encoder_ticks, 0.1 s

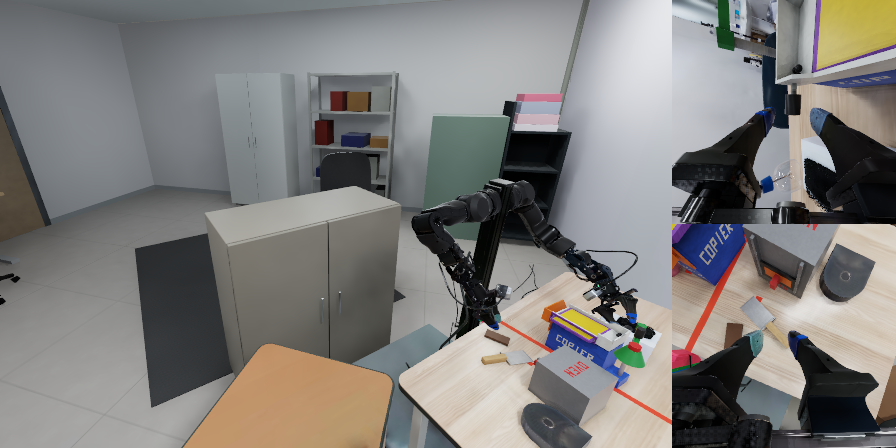R joints 22 90 -84 118 69 -17 6, 205 -221 150, 60 25 -76, 38 -92 0, 30. L joints -33 -29 33 51 50 -11 -33, 436 122 147, 68 -60 -42, -49 6 -87, 45. Camera 590 -1112 843, -76 52 -39, 56 83 0
2297,3077,1091,3390,2829,1858,2120,30,1675,1719,2425,2627,2614,1922,1672,45

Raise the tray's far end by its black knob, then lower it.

2297,3077,1091,3390,2829,1858,2120,30,1659,1738,2432,2593,2621,1933,1667,45
